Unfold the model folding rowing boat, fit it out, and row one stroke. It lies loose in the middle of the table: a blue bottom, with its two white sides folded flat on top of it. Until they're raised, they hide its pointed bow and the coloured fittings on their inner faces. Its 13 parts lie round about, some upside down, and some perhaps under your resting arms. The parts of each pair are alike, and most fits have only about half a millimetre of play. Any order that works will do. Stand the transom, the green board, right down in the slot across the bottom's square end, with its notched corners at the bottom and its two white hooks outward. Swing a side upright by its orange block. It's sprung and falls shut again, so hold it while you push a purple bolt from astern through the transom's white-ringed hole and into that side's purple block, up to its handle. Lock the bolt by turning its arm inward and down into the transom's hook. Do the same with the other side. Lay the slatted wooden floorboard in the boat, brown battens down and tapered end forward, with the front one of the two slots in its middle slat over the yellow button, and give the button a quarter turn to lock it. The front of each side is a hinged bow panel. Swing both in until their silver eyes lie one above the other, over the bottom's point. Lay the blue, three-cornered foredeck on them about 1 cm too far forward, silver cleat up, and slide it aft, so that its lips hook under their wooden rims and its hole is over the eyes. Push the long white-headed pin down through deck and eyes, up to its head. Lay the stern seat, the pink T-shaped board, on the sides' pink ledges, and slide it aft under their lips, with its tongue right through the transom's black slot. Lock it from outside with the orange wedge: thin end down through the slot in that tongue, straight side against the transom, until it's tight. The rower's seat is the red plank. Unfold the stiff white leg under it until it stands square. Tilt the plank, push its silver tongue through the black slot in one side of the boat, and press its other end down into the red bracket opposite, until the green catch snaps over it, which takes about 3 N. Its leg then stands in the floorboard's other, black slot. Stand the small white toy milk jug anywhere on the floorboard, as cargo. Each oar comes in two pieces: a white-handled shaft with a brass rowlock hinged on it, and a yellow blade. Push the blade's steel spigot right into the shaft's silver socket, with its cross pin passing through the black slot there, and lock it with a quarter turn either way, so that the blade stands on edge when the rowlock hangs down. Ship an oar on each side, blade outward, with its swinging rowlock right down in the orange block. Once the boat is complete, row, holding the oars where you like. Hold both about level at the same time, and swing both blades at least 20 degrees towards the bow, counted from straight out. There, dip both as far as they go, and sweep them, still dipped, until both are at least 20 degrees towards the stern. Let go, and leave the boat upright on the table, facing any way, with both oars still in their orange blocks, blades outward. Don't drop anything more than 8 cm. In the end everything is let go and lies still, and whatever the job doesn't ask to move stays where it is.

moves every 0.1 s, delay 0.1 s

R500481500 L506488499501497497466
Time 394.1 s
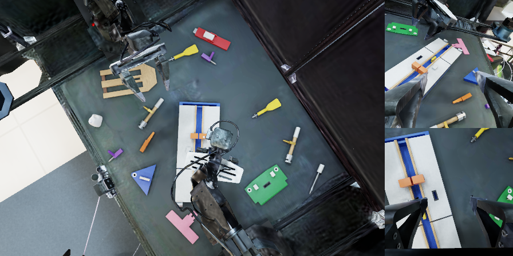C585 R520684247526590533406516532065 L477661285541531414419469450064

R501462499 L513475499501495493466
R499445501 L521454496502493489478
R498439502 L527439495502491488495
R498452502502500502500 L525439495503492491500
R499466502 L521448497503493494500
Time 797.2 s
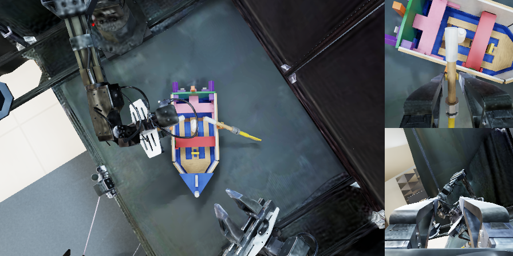C585 R515621226442467575437461433032 L480681268545588517538499407016

L502509501
L502508501
L502508502
L502508502
L502507501
L502505502
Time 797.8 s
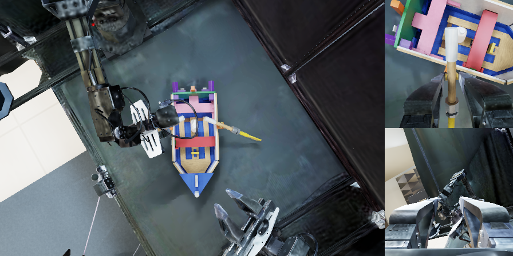C585 R515621226442467575437461433032 L480683268545588518538500408016

L501503501
hold
hold
hold
hold
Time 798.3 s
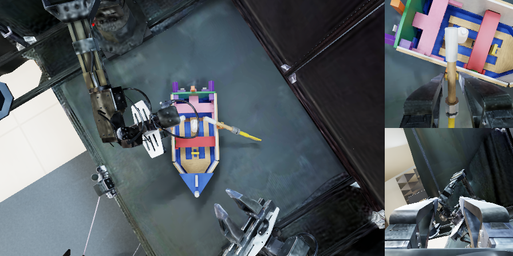C585 R515621226442467575437461433032 L480684268544588519539500408015

hold
L500502500
L499503500499501500490
L499503500
L499503500498502499490
hold
L500499499
L499497499
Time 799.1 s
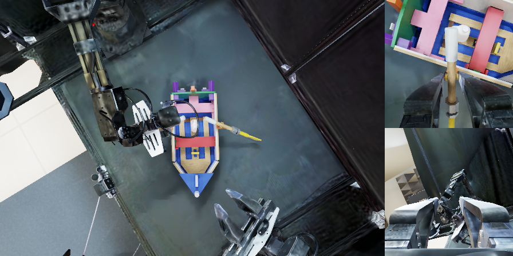C585 R515621226442467575437461433032 L480687269544588518538500408015

L499497499
L499498499
L499498499
L498500499
L498501500
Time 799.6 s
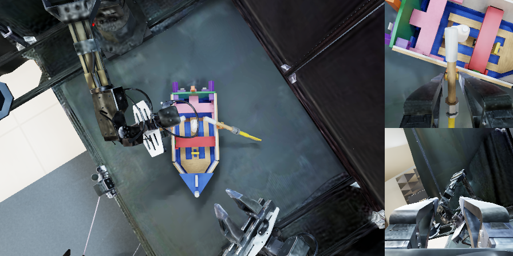C585 R515621226442467575437461433032 L480687269545588517538499408016

L498501499
L498501499
L498500500
L498500500
L498499500
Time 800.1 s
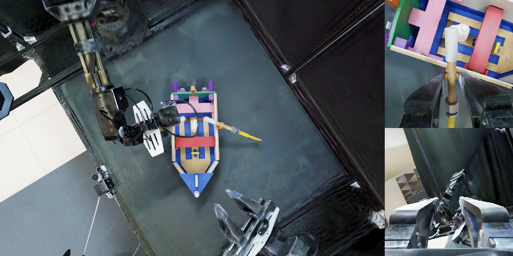C585 R515621226442467575437461433032 L480688268545588517538498408016

L498499500
L498499500
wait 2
L499503501
L498506500
L499507500
L498508500
L498509500
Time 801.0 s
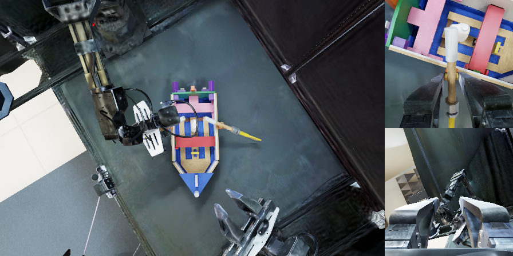C585 R515621226442467575437461433032 L480689268545588516538497407016

L498509500
L498509500
L498508499500501501490
L498507500
L499505500
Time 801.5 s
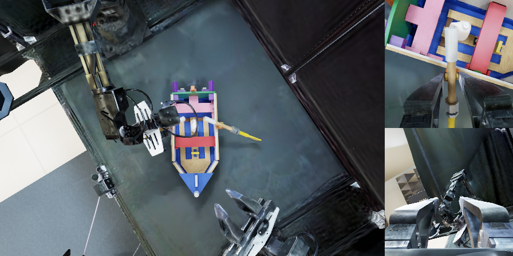C585 R515621226442467575437461433032 L480691268545588515537497407016

L499504500
L498503500
L498504500
L499503500
L499503500
L498503500
L499502500
L499502500
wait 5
R502507504499498496506 L500501500500500500525
R504513508498497493506 L499502500500499500525
R509523516498496488500 L500502500500500500520
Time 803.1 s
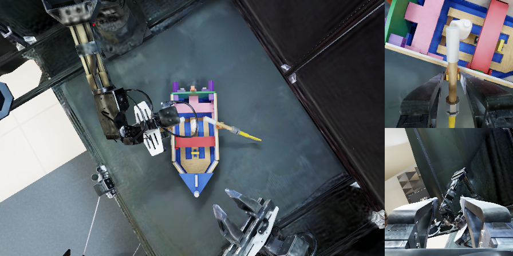C585 R515624226439471574437461433037 L480693269544588517538499407035

R510528520498493484500 L501497498
R508521516499494488500 L501496498
R508522516498493488500 L501496498
R506525516498491486500 L501497498
R509522516499493487500 L501496498
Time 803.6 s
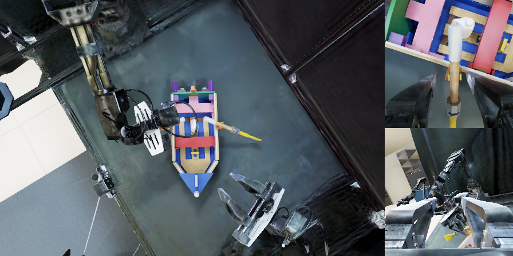C585 R519638234427489567438471427037 L480693269544588517538498407039

R510523517499493486500 L501497498
R510526519499492484500 L501497499
R510522517499494486500 L500497499
R511523517499493486500 L493500496502499493500
R511526519499492485500 L486503494506499487500
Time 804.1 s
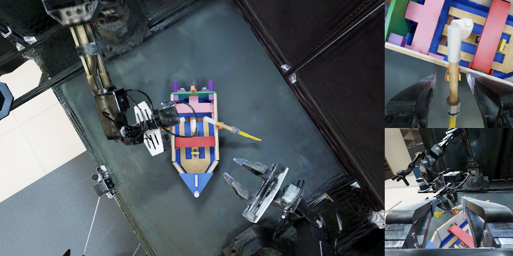C585 R522649241420506559441480422037 L480692269547587517539497408039

R510522517499494487500 L484505493507500488500
R511522518499494486500 L483507492508500487500
R512526520499492484500 L485508493508499485500
R511522518500494486500 L489508495508499487500
R512523518500494486500 L489506495507500490500
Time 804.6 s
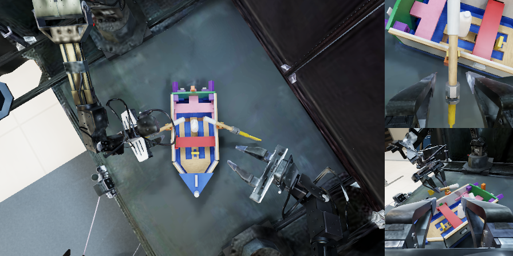C585 R526661248416526548448488416037 L472694266563573525538498408039

R513525521499493484500 L492504496505499491500
R511521518499494487500 L495504497504499493500
R510522519500493486500 L497504498503500496500
R509524520500492485500 L499503499
R506520517500493487500 L501502500
